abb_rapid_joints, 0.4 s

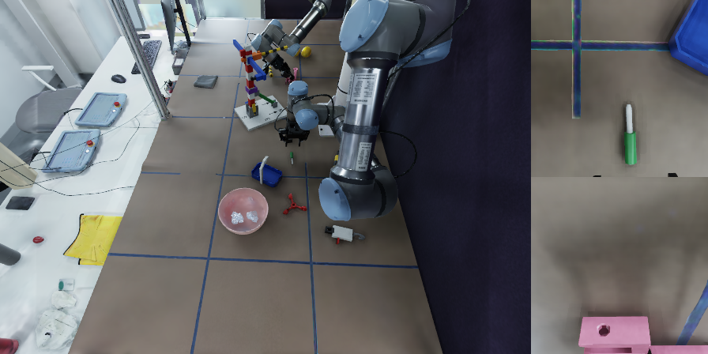R joints 38 -77 96 -108 153 38, 261 -354 27, -70 8 -71, -8 -100 -4, 12. L joints -21 -99 -121 -94 -104 -167, 275 262 85, 0 0 -100, 100 4 0, 57. Camera 360 1117 1016, 3 -58 -82, -100 -4 -2
T_ROB_R: MoveAbsJ [38.0,-76.8,96.0,-107.7,153.1,37.5], vmax, fine, tool0;
T_ROB_R: g_MoveTo 12.2;
T_ROB_L: MoveAbsJ [-21.3,-98.7,-121.2,-93.9,-104.4,-167.4], vmax, fine, tool0;
T_ROB_L: g_MoveTo 57.0;

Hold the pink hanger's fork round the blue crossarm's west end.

T_ROB_R: MoveAbsJ [39.5,-77.2,100.6,-114.5,153.1,34.5], vmax, fine, tool0;
T_ROB_R: g_MoveTo 0.0;
T_ROB_L: g_MoveTo 57.3;
